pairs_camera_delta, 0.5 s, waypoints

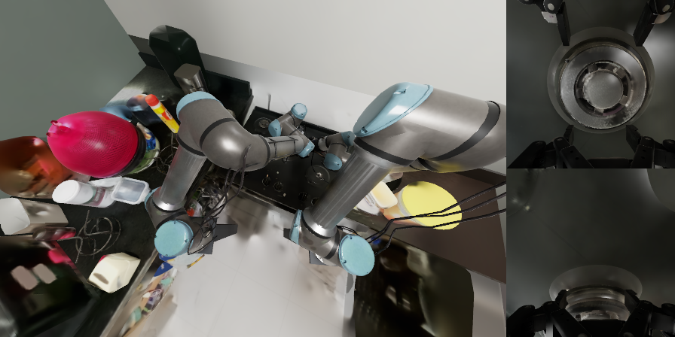R 296 -126 931, -51 5 86, -44 84 -31, 84. L 183 -179 950, -11 30 95, -43 85 -31, 77. Camera 855, -4 -37 -93

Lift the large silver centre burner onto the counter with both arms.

R: position x=-8 y=+1 z=+8 rotation rx=+0.2 ry=+0.0 rz=-0.5 grip=+1 | L: position x=+6 y=+6 z=+4 rotation rx=+0.1 ry=-0.1 rz=+0.4 grip=+1
